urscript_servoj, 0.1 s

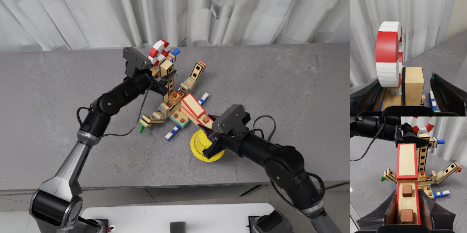R joints 32 59 -72 16 45 -14, 255 -86 281, 65 60 -47, 67 -75 -2, 31. L joints -21 93 -91 -52 26 54, 455 28 270, 71 -65 -27, -68 -73 0, 66. Camera -6 -8 888, 42 1 -91, -2 -100 -2
servoj([0.5607, 1.0383, -1.2654, 0.2856, 0.7938, -0.2526]) # right
rq_move(175) # right
servoj([-0.3675, 1.6312, -1.5809, -0.9134, 0.4532, 0.9393]) # left
rq_move(86) # left

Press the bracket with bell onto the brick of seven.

rq_move(255) # right
servoj([-0.3718, 1.6371, -1.5873, -0.9027, 0.4265, 0.9349]) # left
rq_move(85) # left
